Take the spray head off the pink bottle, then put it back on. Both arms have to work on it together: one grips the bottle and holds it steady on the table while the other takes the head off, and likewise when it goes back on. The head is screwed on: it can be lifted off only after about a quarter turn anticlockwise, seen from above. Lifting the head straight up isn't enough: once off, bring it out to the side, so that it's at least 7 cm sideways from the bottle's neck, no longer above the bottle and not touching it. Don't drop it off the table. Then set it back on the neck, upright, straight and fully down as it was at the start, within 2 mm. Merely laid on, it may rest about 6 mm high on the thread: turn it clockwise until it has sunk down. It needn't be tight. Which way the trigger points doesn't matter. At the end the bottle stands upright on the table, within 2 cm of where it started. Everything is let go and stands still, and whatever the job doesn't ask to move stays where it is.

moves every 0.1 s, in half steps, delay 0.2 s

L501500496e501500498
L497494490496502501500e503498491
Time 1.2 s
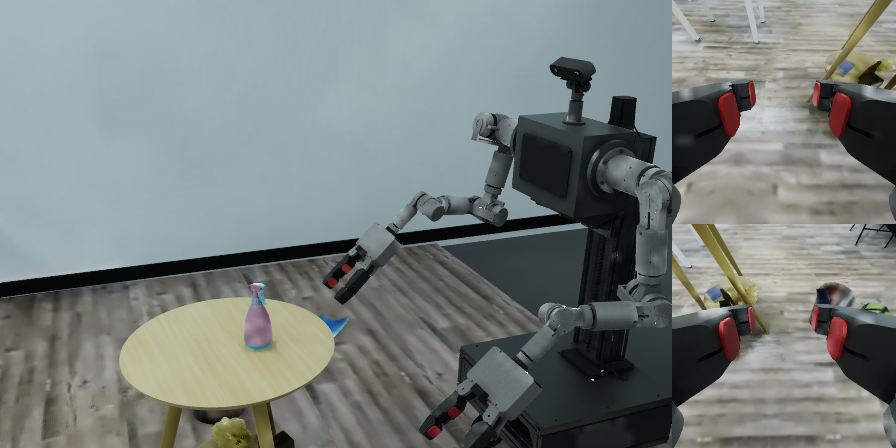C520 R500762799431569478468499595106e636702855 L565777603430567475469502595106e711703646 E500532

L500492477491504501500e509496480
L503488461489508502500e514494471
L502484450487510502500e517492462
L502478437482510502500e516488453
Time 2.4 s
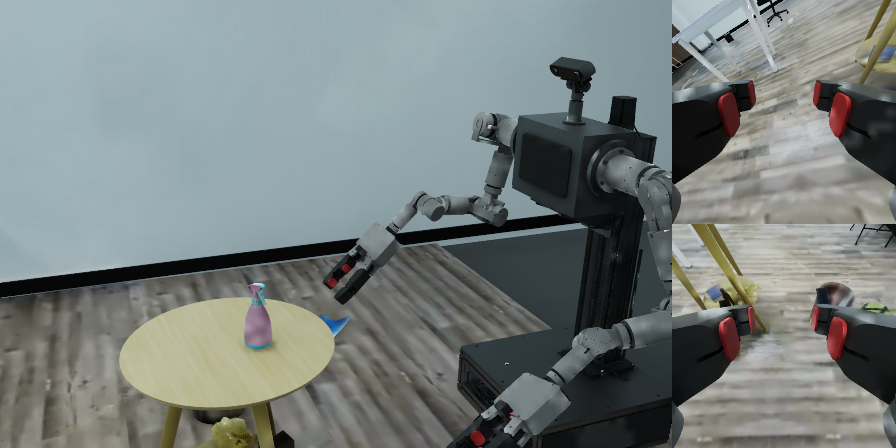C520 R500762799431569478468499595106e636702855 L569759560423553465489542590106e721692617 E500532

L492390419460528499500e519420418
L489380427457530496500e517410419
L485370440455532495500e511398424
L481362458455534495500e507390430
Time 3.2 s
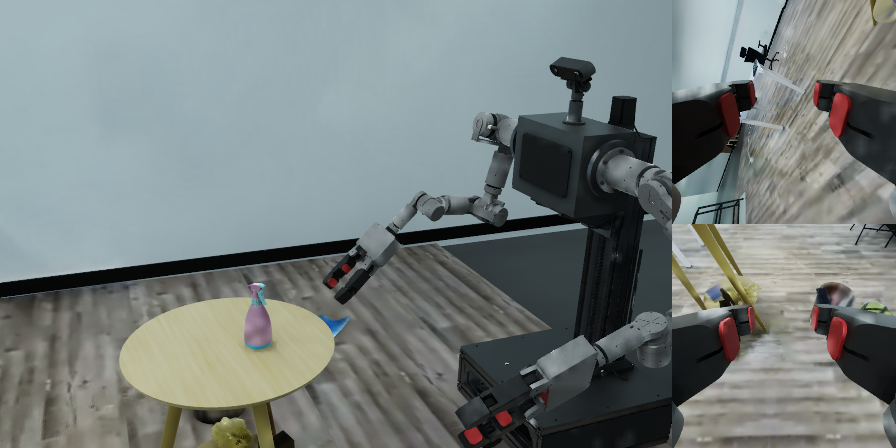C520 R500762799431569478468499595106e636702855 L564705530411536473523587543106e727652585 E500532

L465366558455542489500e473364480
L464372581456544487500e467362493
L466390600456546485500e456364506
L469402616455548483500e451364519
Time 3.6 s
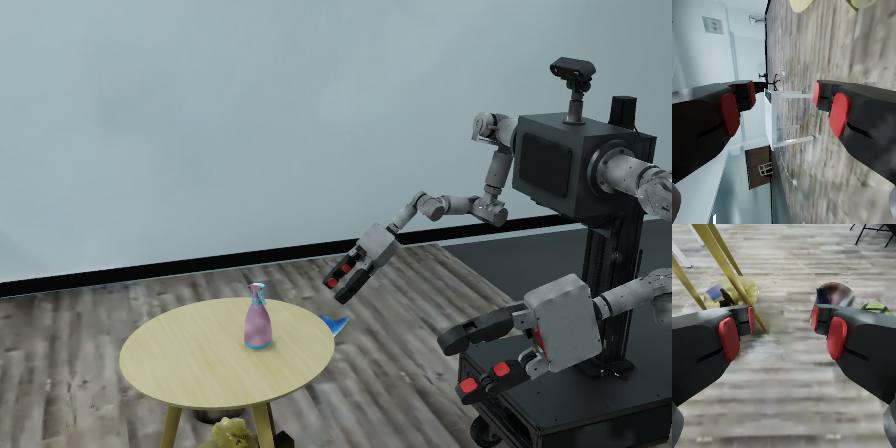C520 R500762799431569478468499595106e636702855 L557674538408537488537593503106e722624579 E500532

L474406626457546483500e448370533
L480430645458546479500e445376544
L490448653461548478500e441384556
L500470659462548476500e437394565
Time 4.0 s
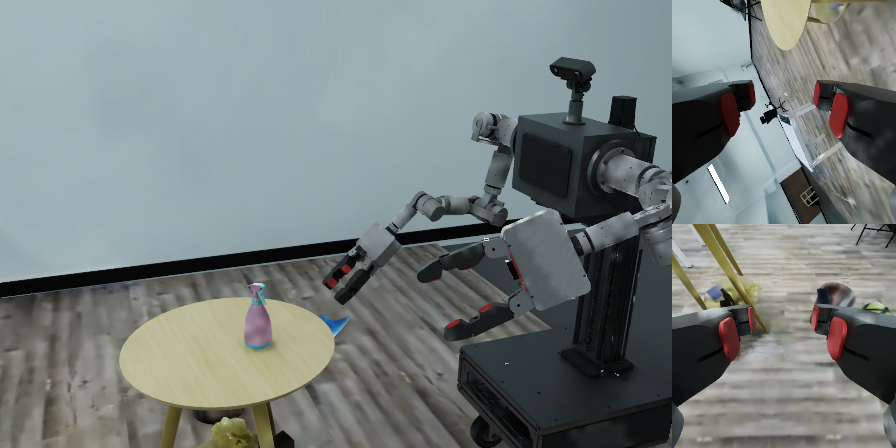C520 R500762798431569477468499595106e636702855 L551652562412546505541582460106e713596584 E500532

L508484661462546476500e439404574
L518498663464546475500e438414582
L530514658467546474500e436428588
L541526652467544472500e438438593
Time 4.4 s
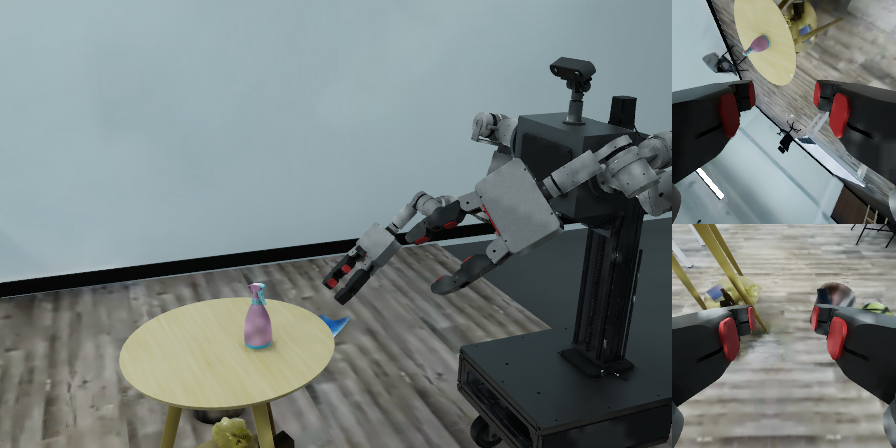C520 R500762798431569477468499595106e636702855 L551645596425564517533558426106e700574598 E500532

L551536642469542473500e441448598
L560544633472542471500e445460598
L566550622472538471500e445470598
L572554611474536472500e453478594
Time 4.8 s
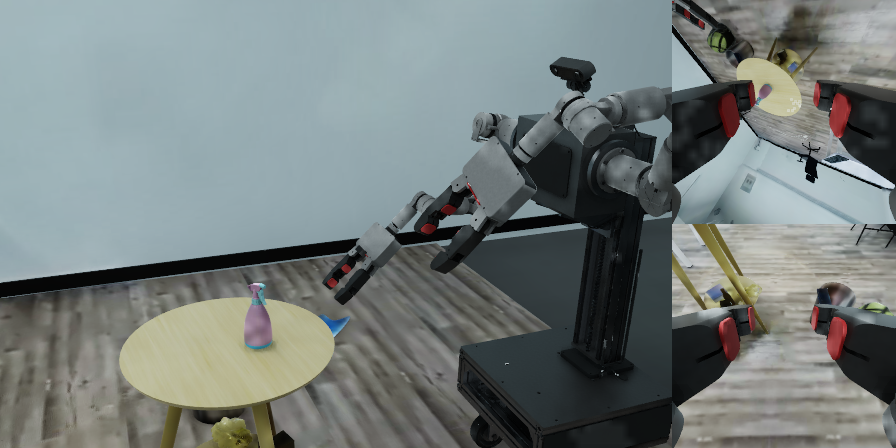C520 R500762799431569478468499595106e636702855 L559650627446581521514533407106e687562618 E500532

L576552598476534471500e456488593
L579552584480530472500e459496588
L578552573481528475500e466500581
L576546562481526475500e470504576
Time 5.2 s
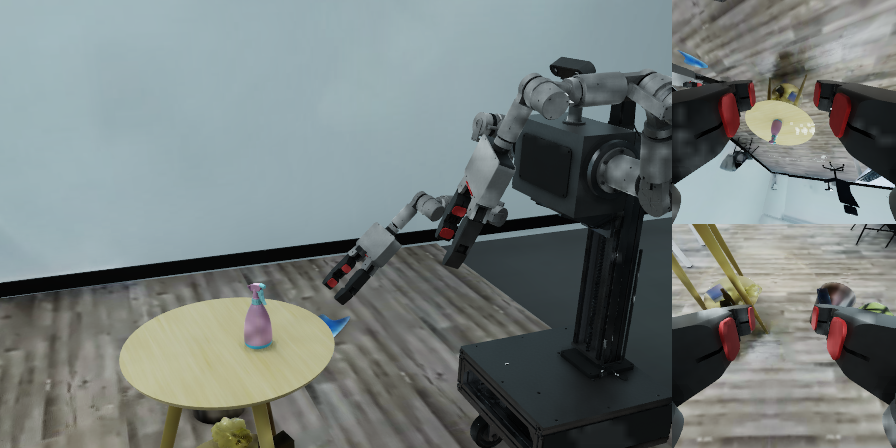C520 R500762799431569478468499595106e636702855 L573660650468594515494514401106e677557638 E500532

L572542550483522475500e470510568
L568538542486520478500e477510560
L560532533489516482500e484508552
L550526526491512484500e487510544
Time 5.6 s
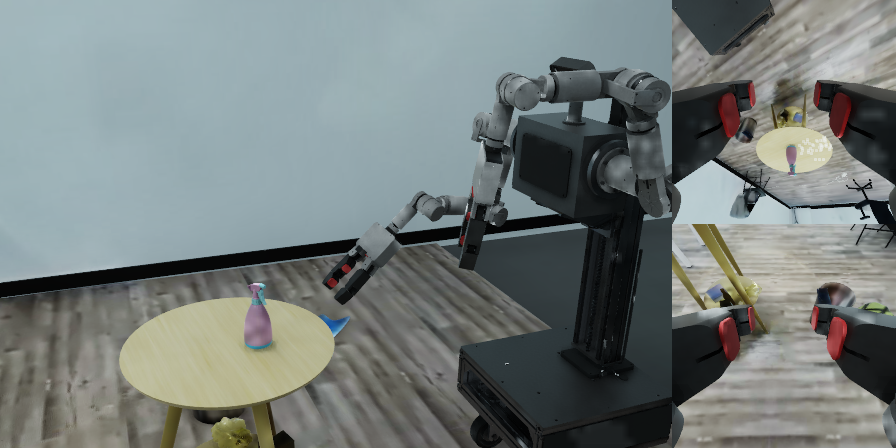C520 R500762799431569478468499595106e636702855 L588670663487599506477503403106e671558653 E500532

L542522521492510487500e488508534
L532516513494508492500e494506523
L521510507498504495500e497504514
L510504501e496504507
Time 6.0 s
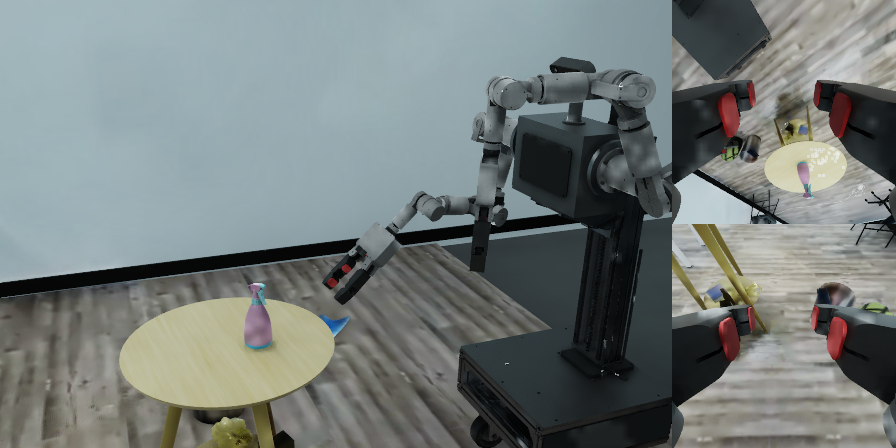C520 R500762799431569478468499595106e636702855 L597675668497600501468500405106e668560661 E500532

L506502500
L506502500
L506502500
L504502499
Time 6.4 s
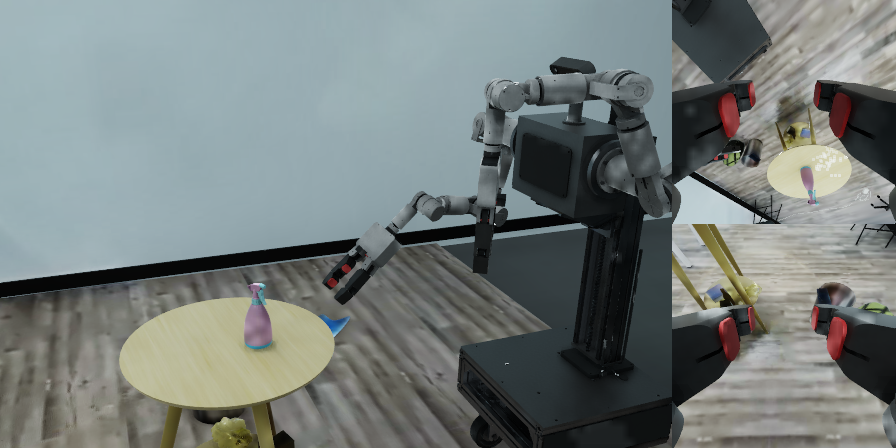C520 R500762799431569478468499595106e636702855 L599676669499600500467500406106e668560663 E500532

L504502499
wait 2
R522492480485506499500
R541484461473512497500
R569478435456518491500e567504502
R591470415443522489500e594500496
R596468412438522485500
R596470412437522480500
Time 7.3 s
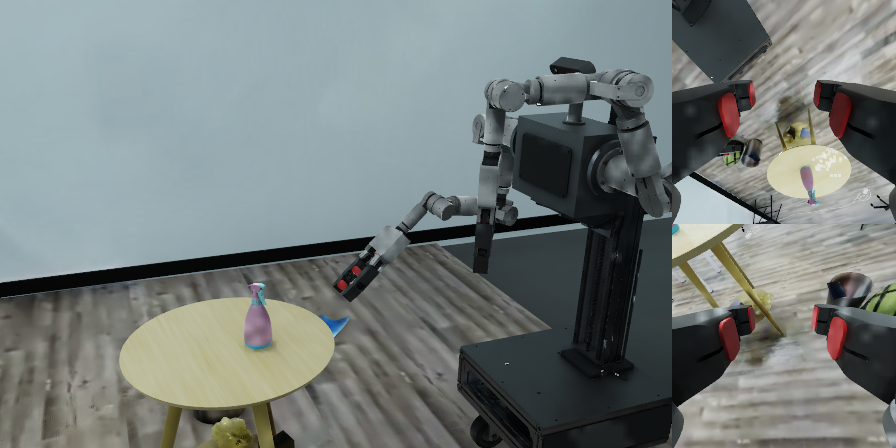C520 R511757788431565468479525595106e648702853 L599676669499600500467500405106e668560663 E500532

R596468412436520476500
R596468412438518472500e576480501
R594466412439514468500e557480513
R594468412440512465500
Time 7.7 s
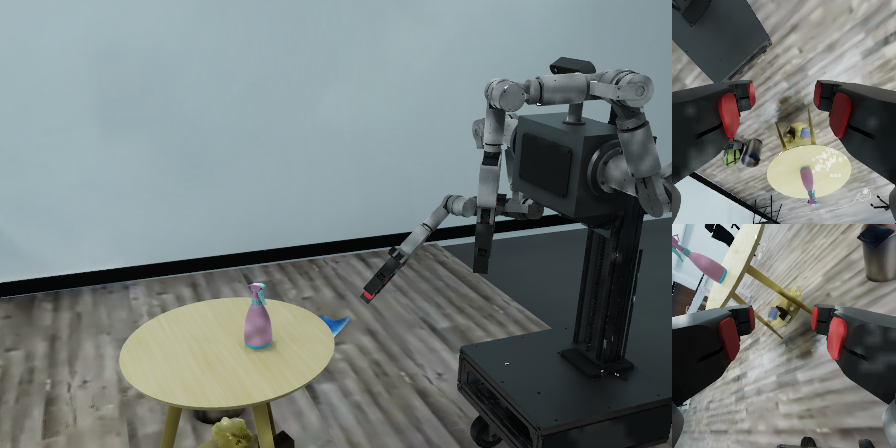C520 R531750768434555450500567574106e669700848 L599676669499600500467500405106e668560663 E500532

R594466412440512460500
R594466412441510456500e536482519
R594466412443508451500e520488528
R594466412445506450500
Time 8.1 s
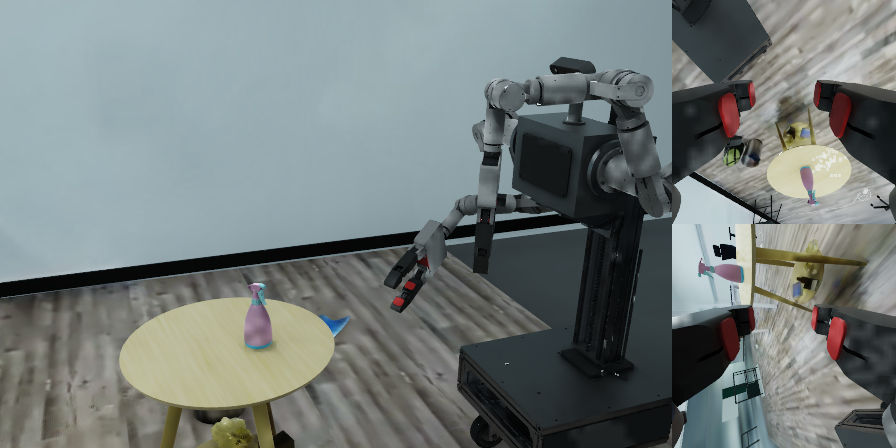C520 R551742749442546432528589536106e680696849 L599676669499600500467500405106e668560663 E500532

R594466412449504446500
R594466412450502443500
R594466410451500439500e489504513
R594464410454498436500e479508518
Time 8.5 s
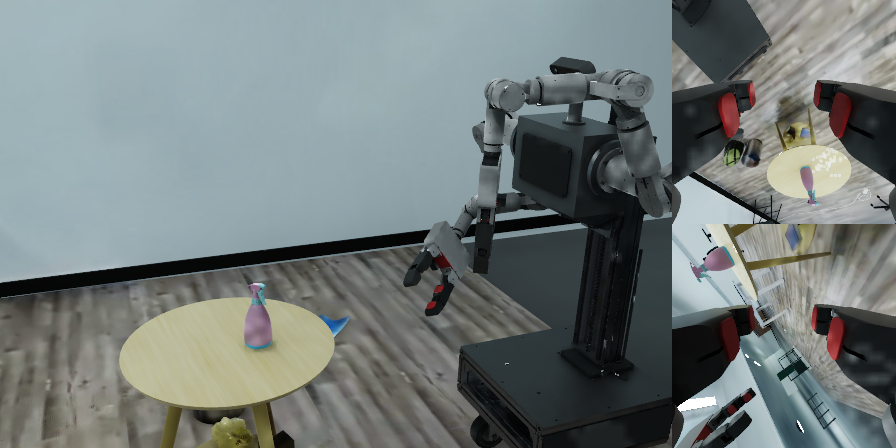C520 R571734730455535418562578499106e684694851 L599676669499600500467500405106e668560663 E500532

R595468414460494433500
R591466415462492432500
R578468425470492441500
R563474441478492452500e474512495
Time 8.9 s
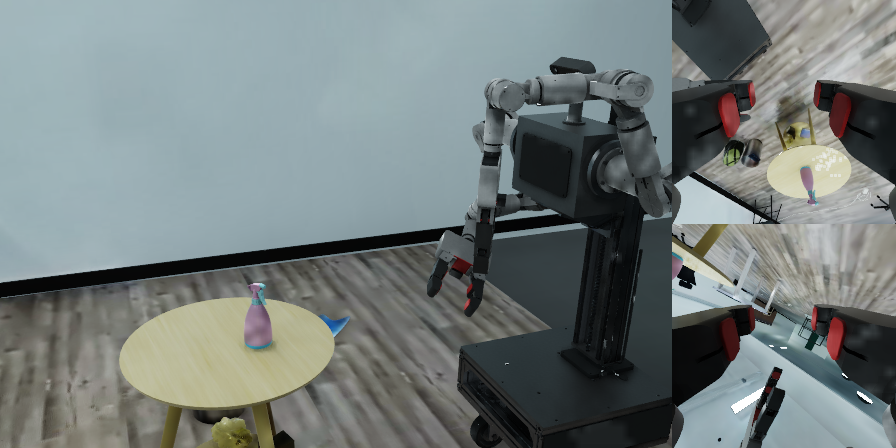C520 R592728711472524407592535482106e681695852 L599676669499600500467500405106e668560663 E500532

R539484461486494468500e468512514
R523490476492498480500
R510496491497500490500
Re490504509
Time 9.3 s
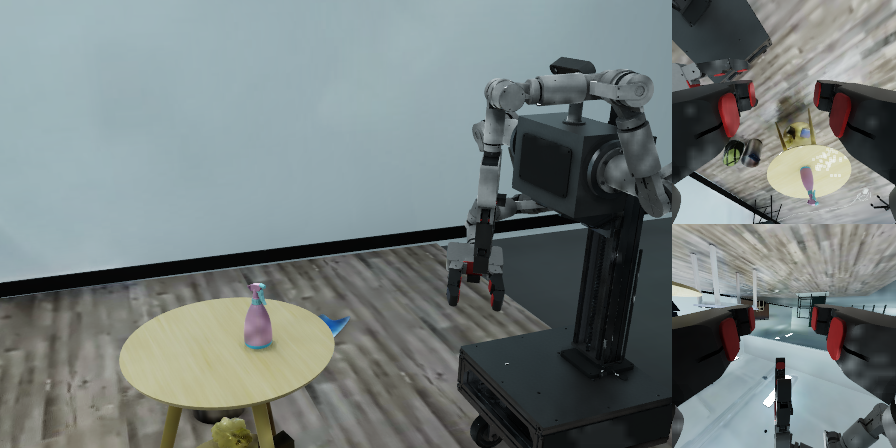C520 R604722700484517403599502484106e677697850 L599676669499600500467500405106e668560663 E500532

Re490504511
hold
hold
hold
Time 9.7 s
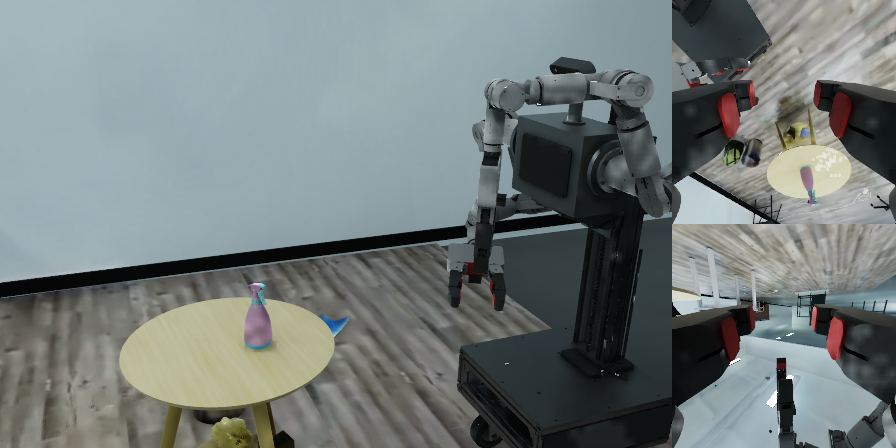C520 R605723699484517403599500484106e676697851 L599676669499600500467500405106e668560663 E500532

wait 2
B505501499
B510501496
B515502495
B518503493
B519503492
B520504492
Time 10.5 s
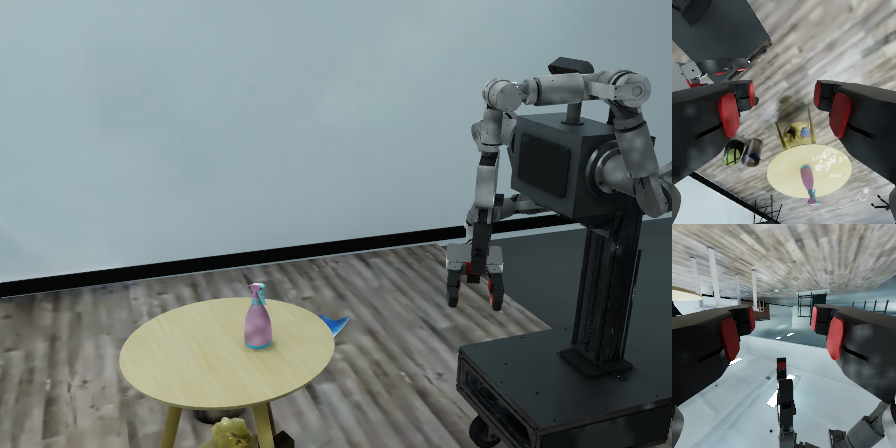C520 R603722699484517403599500483106e675697850 L597676669499600500467500406106e666560662 E500532

B520504492
B520504492
B520504492
B520504492
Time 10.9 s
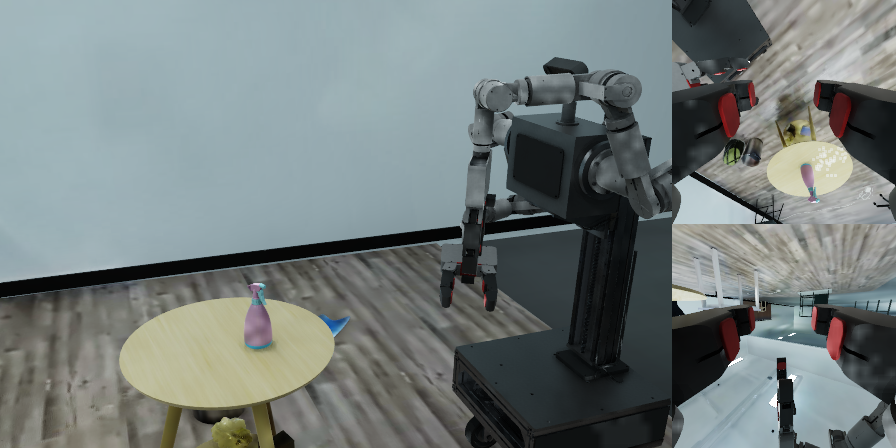C520 R598722698482517403598499482106e672697848 L591676668499600500466500406106e660560661 E500532

B520504491
B520504491
B520504491
B520504491
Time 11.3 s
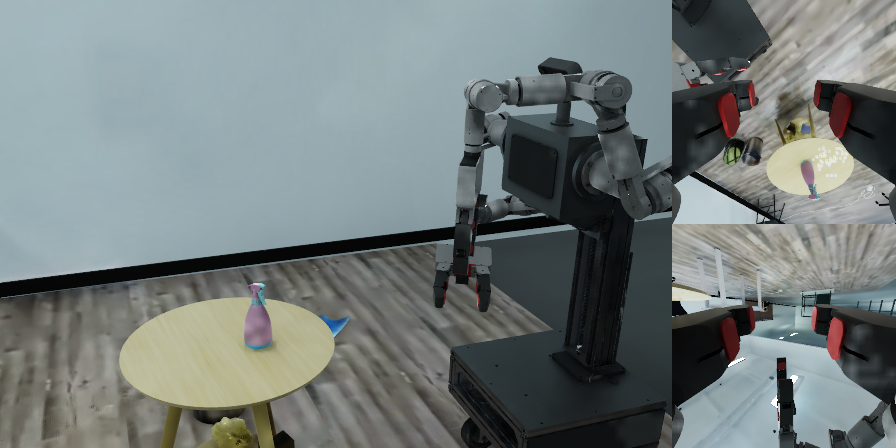C520 R592722698481517403598500480106e669697847 L586676668499600500464500407106e654560659 E500532

B520504492
B520504492
B520504492
B520504492
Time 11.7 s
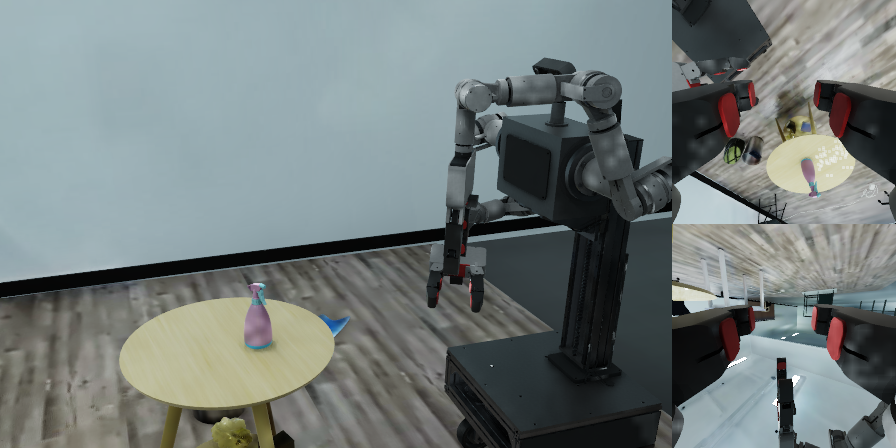C520 R587722697479517404598499479106e666697845 L580676667499600500463500407106e648560658 E500532

B520504491
B520504491
B520504491
B519505491
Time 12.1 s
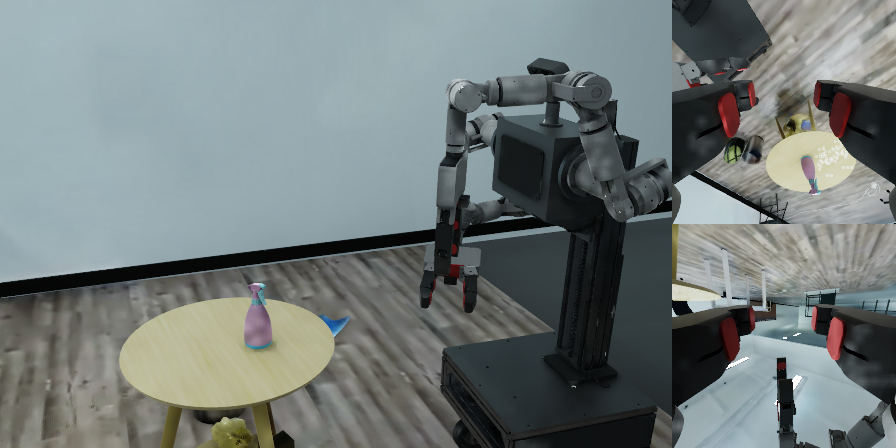C520 R582722697478517404597500478106e662697843 L574676667499600500461500408106e643560657 E500532

B519505492
B519505492
B520504492
B520504492
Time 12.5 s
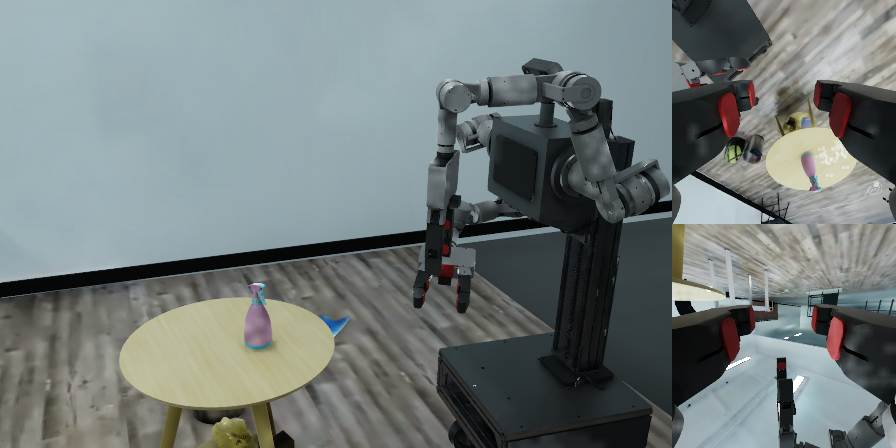C520 R576722696476517404597500476106e659697842 L568676667499600500460500408106e637560655 E500532

B520504491
B520504491
B520504491
B520504491
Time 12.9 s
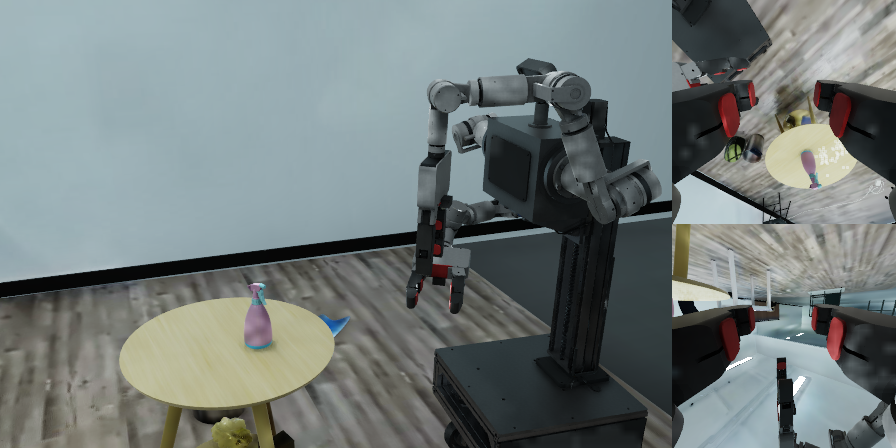C520 R571722696475517405597500475106e656697840 L563676666499600500459500409106e631560654 E500532

B520504492
B520504492
B520504492
B520504492
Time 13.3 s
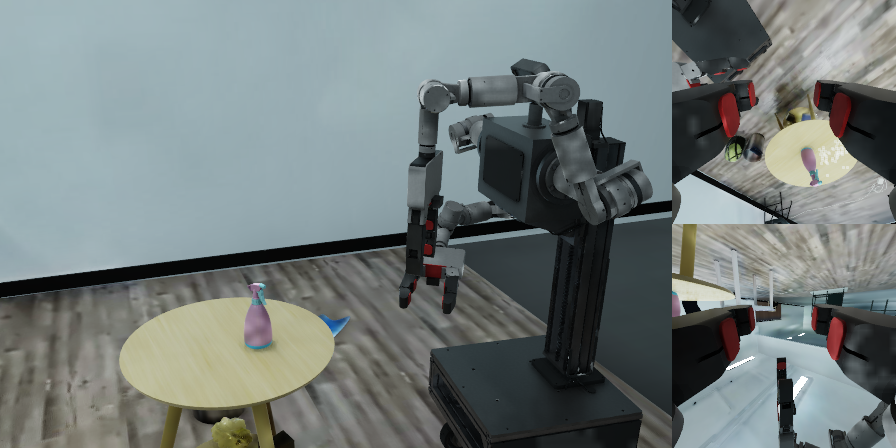C520 R566722696474517405596500473106e653697839 L557676667499600500457500410106e625560653 E500532

B520505491
B520505491
B519505492
B519504492
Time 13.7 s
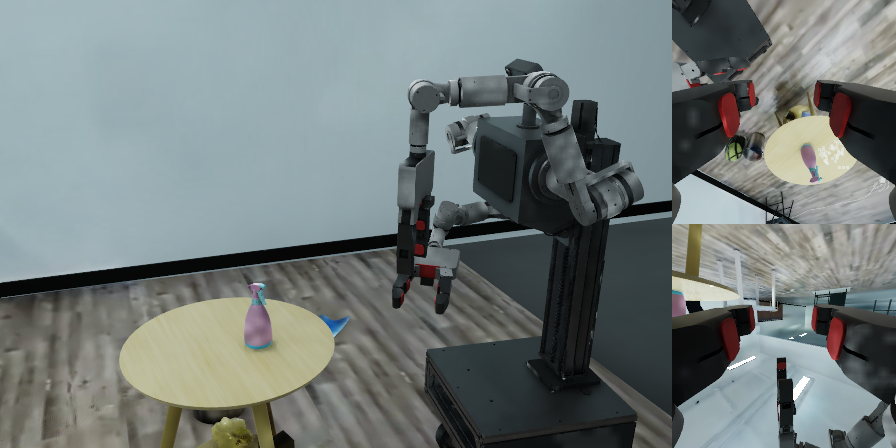C520 R560722696472517405596500472106e650697837 L551676666499600500456500410106e619560652 E500532

B519504492
B520504492
B520504491
B520504491
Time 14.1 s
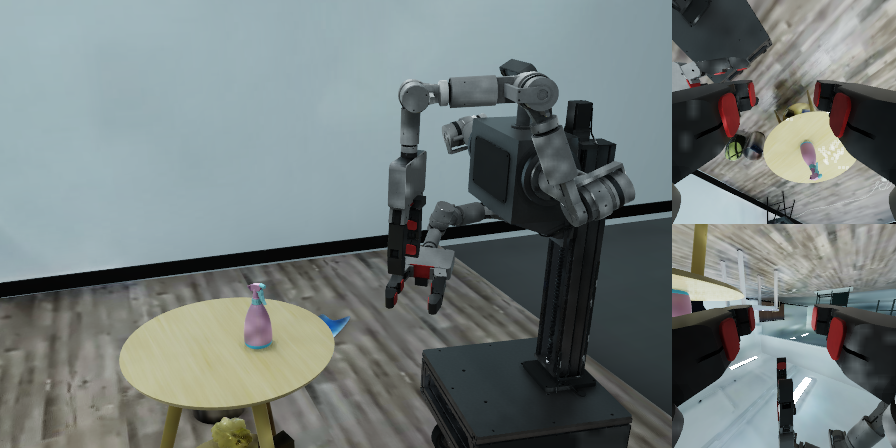C520 R555722696471517406595499470106e647697836 L545676666499600500455500411106e613560651 E500532

B520504491
B520504491
B520504492
B520503492
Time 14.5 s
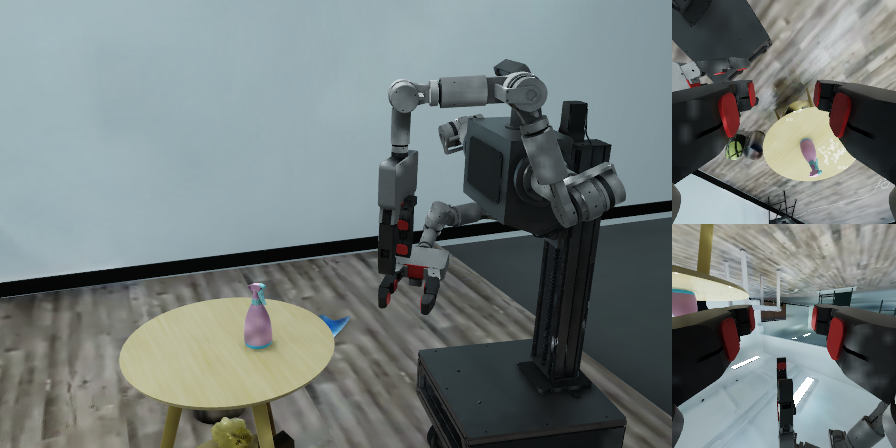C520 R550722696469517406595500469106e643697834 L540676667499600500453500412106e607560650 E500532

B520503492
B520503492
B520503492
B520503491
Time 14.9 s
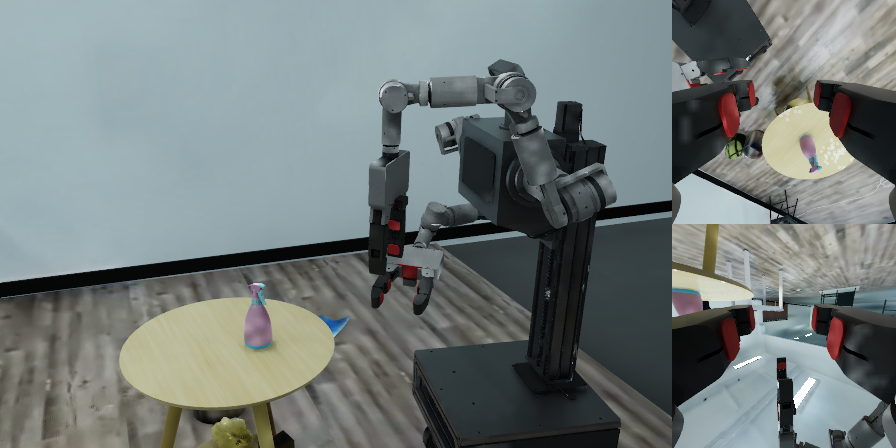C520 R545722695468517407595500467106e640697833 L534676667499600500452500412106e601560649 E500532

B520502491
B520502491
B520502492
B520502492
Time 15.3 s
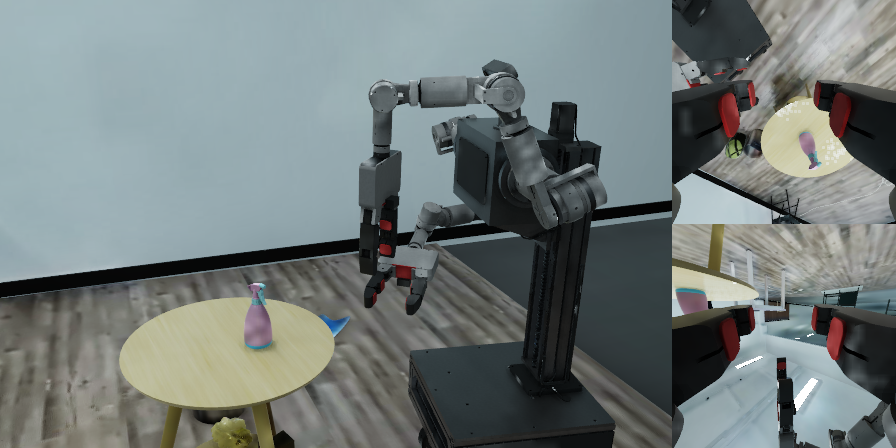C520 R540722695467517407594500466106e637697832 L529676667499600500451500413106e596560649 E500532

B520501492
B520501491
B520501491
B520501491
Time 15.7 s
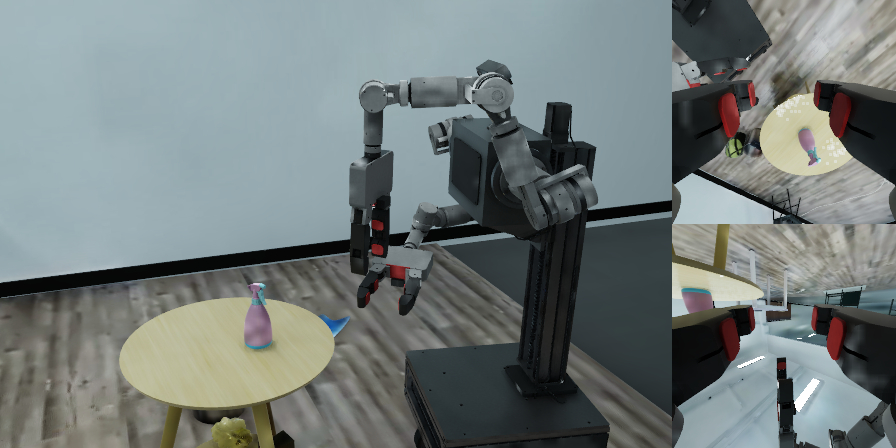C520 R534722695465517408594500465106e634697830 L523676667499600500449500414106e589560648 E500532

B520501492
B520501492
B520501492
B520501492
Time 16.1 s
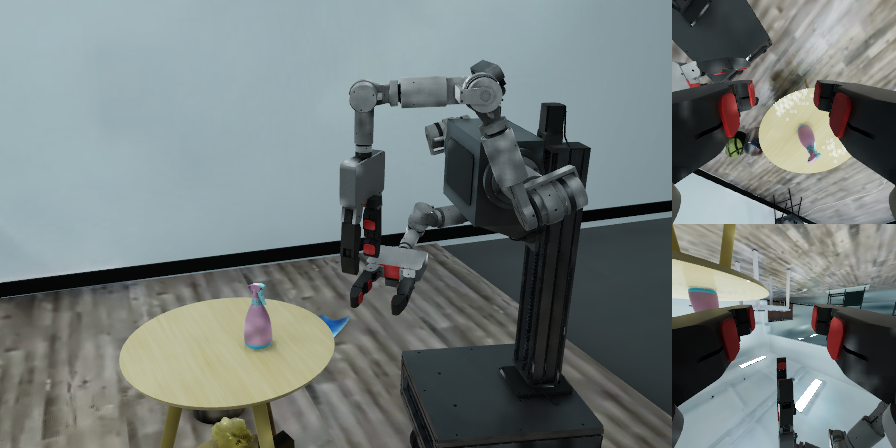C520 R529722696464517408593500463106e631697829 L517676668499600500448500415106e583560647 E500532

B521501491
B521500491
B521500491
B521500492
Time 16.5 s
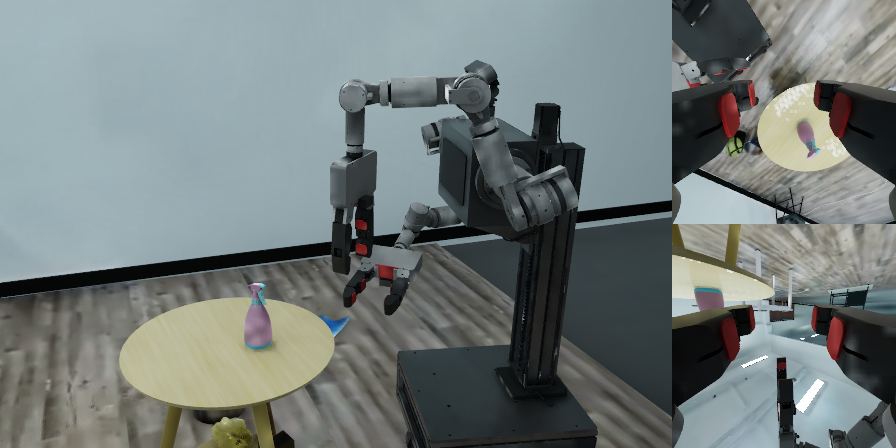C520 R524722696462517409592500462106e627697828 L511676668499600500447500415106e577560647 E500532

B520501492
B520501492
B520501492
B520501491
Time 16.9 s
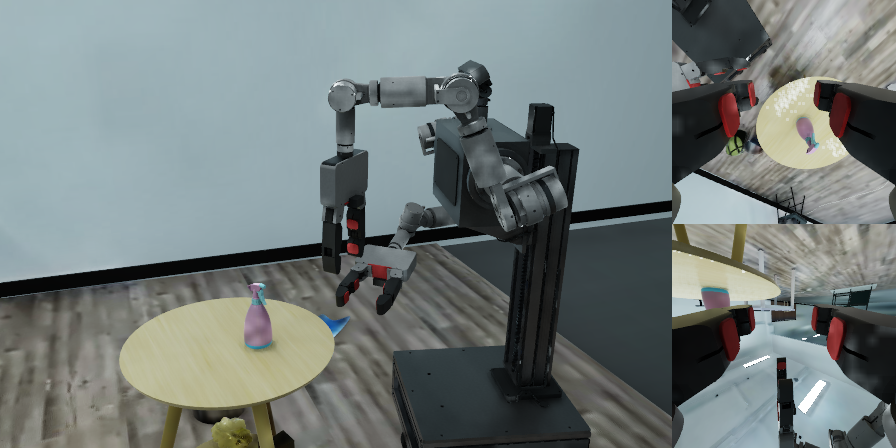C520 R519722697461517409592500461106e624697827 L506676669499600500446500416106e572560647 E500532

B520501491
B520501491
B521501491
B521501491
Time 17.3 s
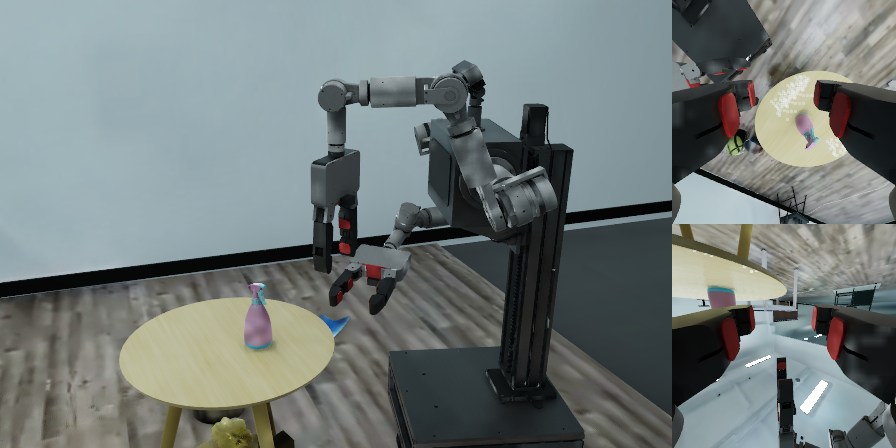C520 R513722697460517410591500459106e621697826 L500676670499600500444500417106e565560646 E500532

B521501492
B521501492
B520501492
B520501492
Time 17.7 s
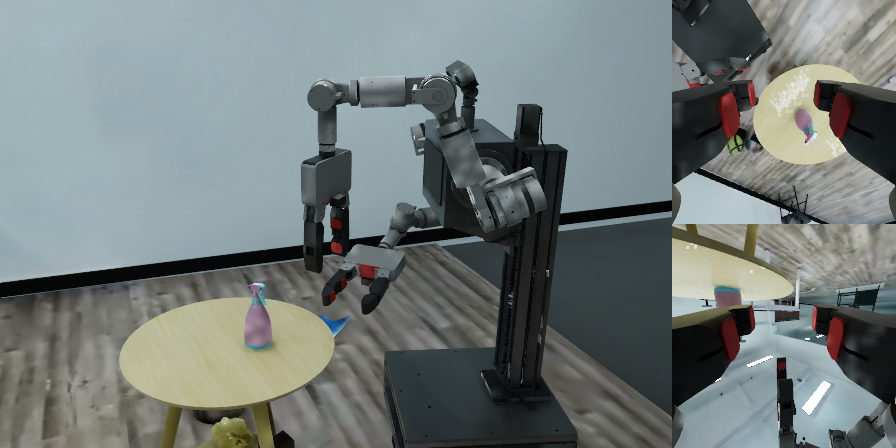C520 R508722698458517411591500458106e617697825 L494676671499600500443500418106e559560646 E500532

B520501491
B520501491
B521501491
B521501491
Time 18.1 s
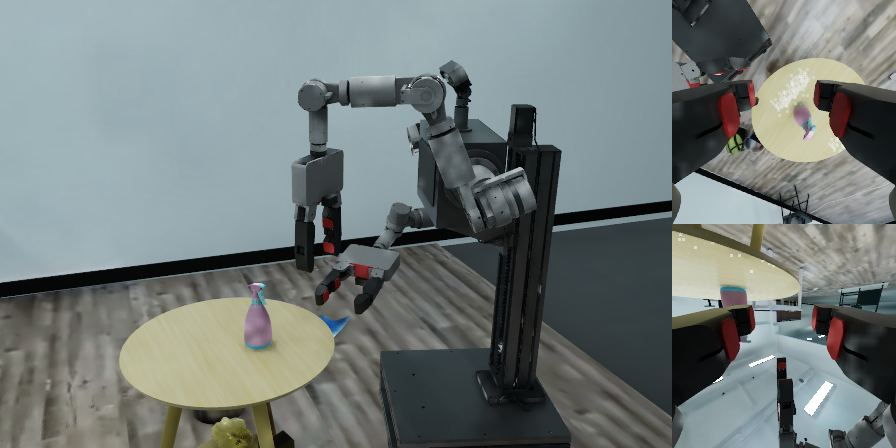C520 R502722699457517411590500456106e614697824 L488676671499600500442500419106e553560646 E500532

B521501492
B521501492
B520501492
B520501492
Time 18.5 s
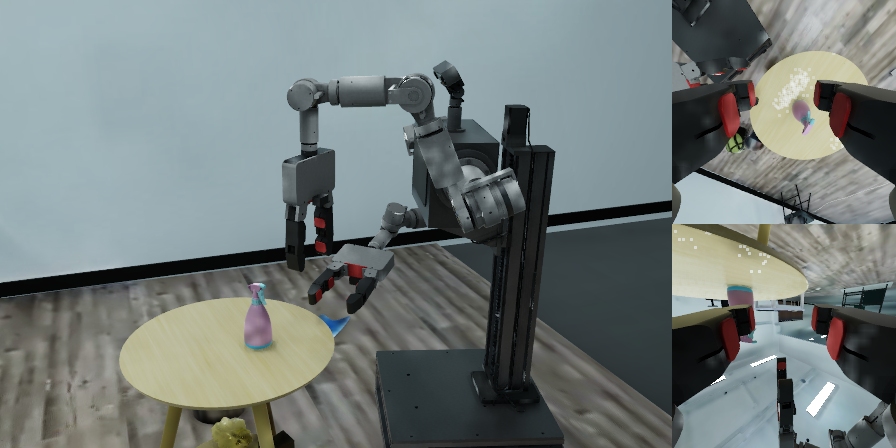C520 R497722700456517412589500455106e610697823 L483676673499600500440500420106e547560646 E500532

B520501491
B520501491
B521501492
B521500492
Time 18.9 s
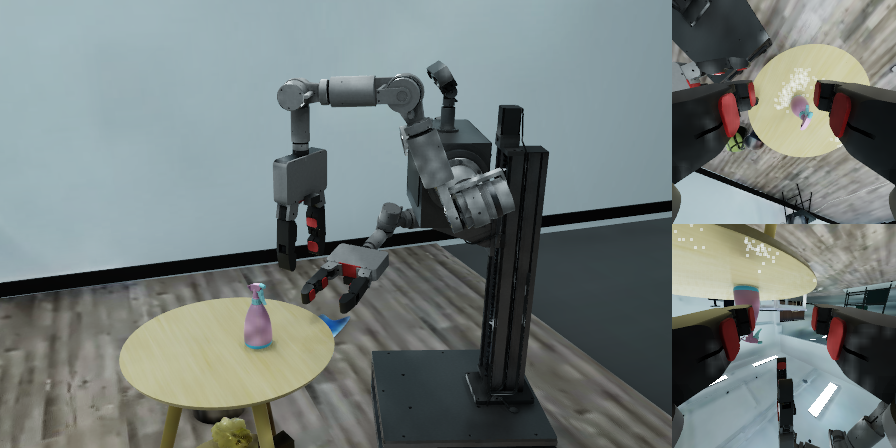C520 R493722700455517413589500454106e607697822 L478676673499600500439500420106e541560646 E500532

B521501492
B521501492
B520501491
B520501491
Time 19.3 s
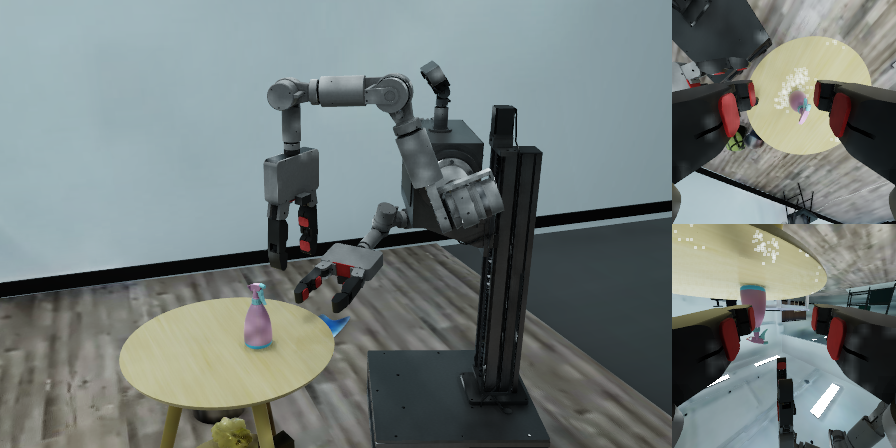C520 R487722701453517413588500452106e604697821 L471676675499600500438500421106e535560647 E500532

B520501491
B520501491
B521501492
B521501492
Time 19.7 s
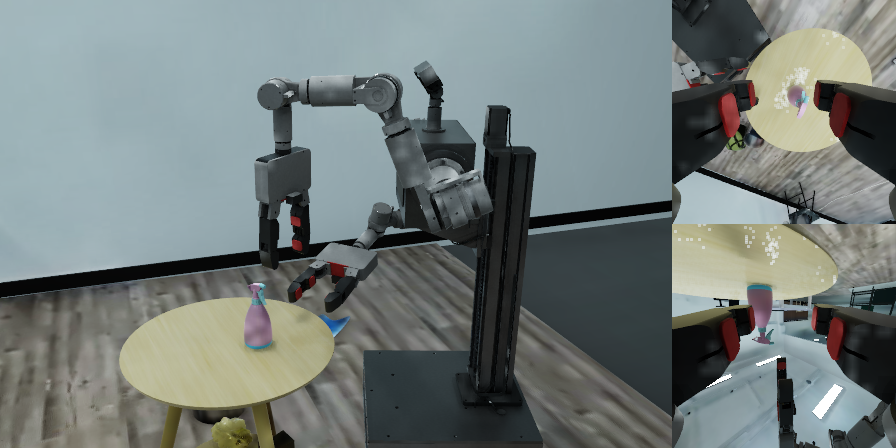C520 R481722703452517414587500451106e600697821 L466676676499600500437500422106e529560647 E500532

B521501492
B521501491
B520501491
B520501491
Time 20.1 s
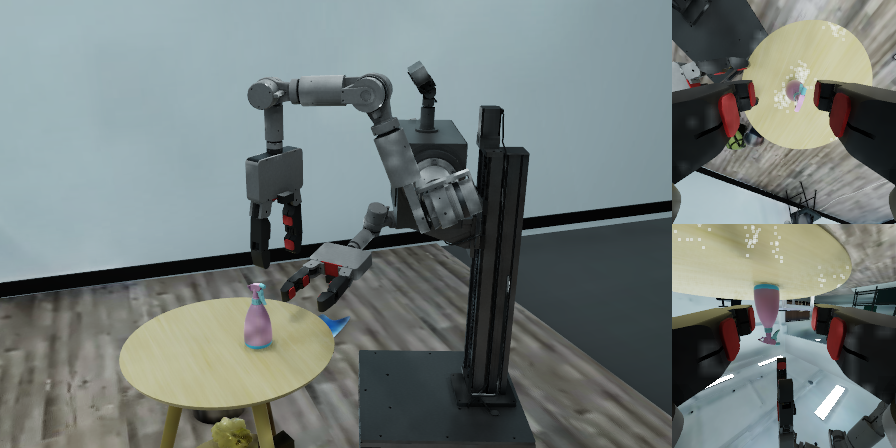C520 R476722704451517415586500450106e597697820 L460676678499600500436500423106e523560648 E500532

B520501492
B516500494
B511500496
B506499498
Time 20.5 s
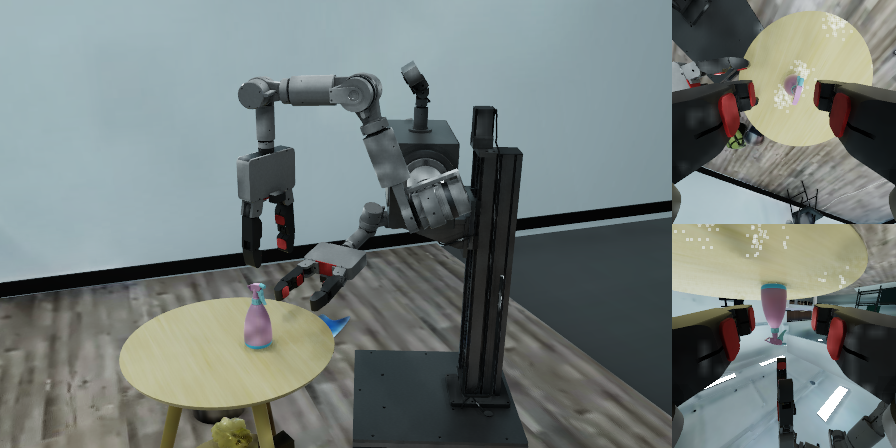C520 R471722705449517416586500448106e594697819 L455676679499600500435500424106e517560648 E500532

hold
hold
hold
R483504487 L496508498498502500500
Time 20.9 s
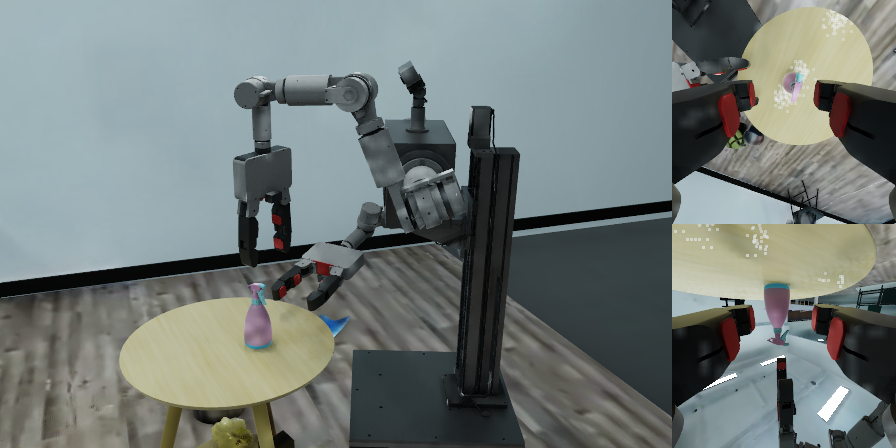C520 R469722705449517416585500448106e591697819 L453676680499600500434500425106e515560648 E500532

R469510476 L494516496
R450514457e438518495 L492528494500504500500
R437518441e417520492 L490538493500506500500
R434520424 L486544493500506498500
R435518407 L483548491500508498500e469516484
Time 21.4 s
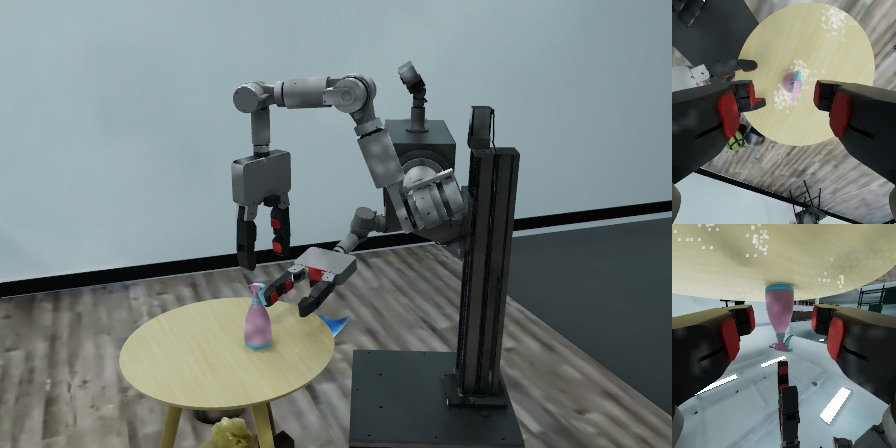C520 R462725699449517416585499448106e583699816 L451680679499600500432499427106e513561649 E500532

R436516401 L485552489500508500500e473514481
R434514400e392490466 L483550491500508500500
R439512405e385484478 L486542493500506500500
R441512415 L488538493500504500500
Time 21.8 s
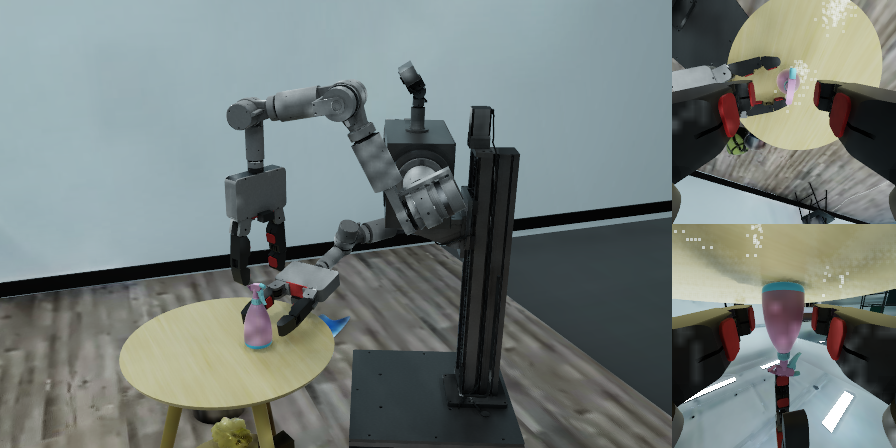C520 R448731679449517416585499448106e564699807 L448690677500600500428500430106e508564646 E500532

R452508429 L492530494
R461506442 L494522496500504500500
R470504460 L496512496
R478508471 L498512498
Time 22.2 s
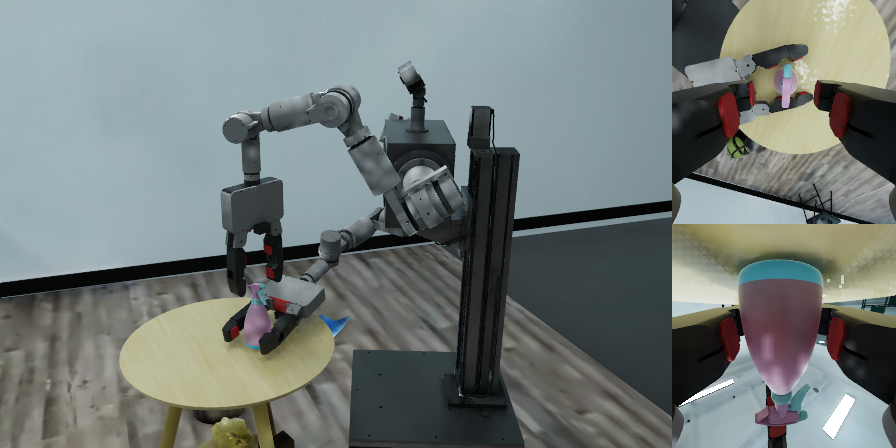C520 R437733662449517416585500448106e542695802 L445697677499600500426500433106e504567646 E500532

R487506483 L500506500
R493502490
R496504496500500502460
R498502500500500502460
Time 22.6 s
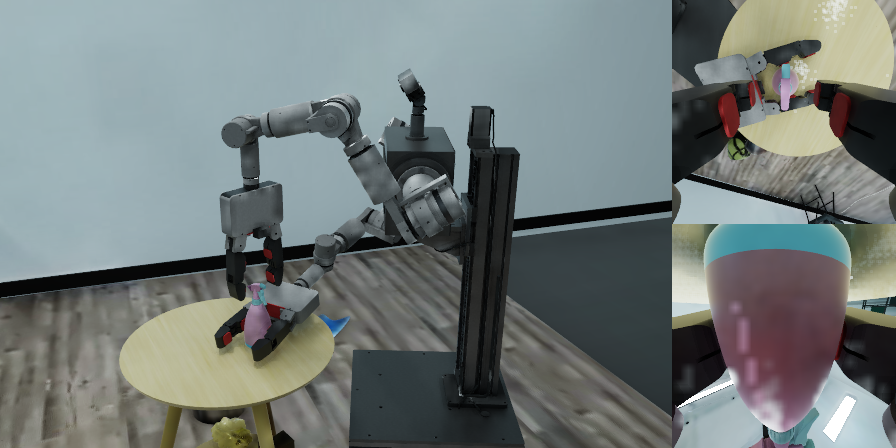C520 R434734656449517416585499448106e532695801 L445699676500600500425500433106e504572645 E500532

R500500500500500500460
R500502500500500500460
R500502500500500500493
R500500500500500500472
